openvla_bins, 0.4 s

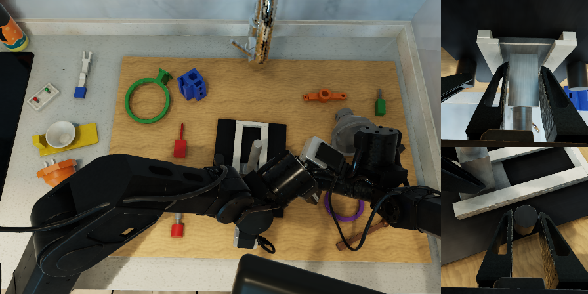R 129 39 691, -77 -17 61, 44 -84 32, 22. L 56 57 677, 5 -19 98, -99 -9 3, 24. Camera 706, 0 -36 -93

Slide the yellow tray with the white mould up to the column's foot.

128 128 128 128 128 128 20 129 121 131 128 128 128 25
